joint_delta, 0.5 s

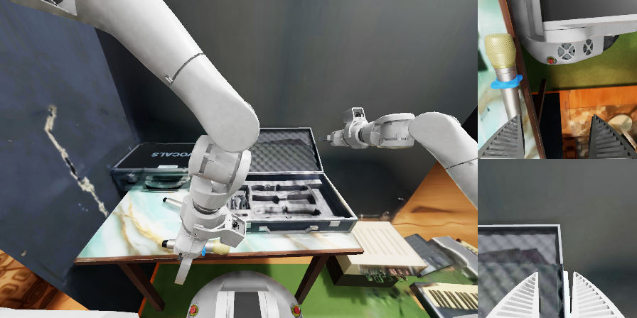R joints -48 -54 -2 -108 78 -58 -29, 577 -375 256, 86 1 -50, 1 -100 0, 42. L joints -63 10 127 -136 -126 63 13, 108 166 135, 3 34 -94, -100 8 0, 89. Base. Camera -114 26 597, 84 0 -55, 0 -100 0

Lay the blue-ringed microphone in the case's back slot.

R500500500500500500500499 L500500500500500500500499 B525498500
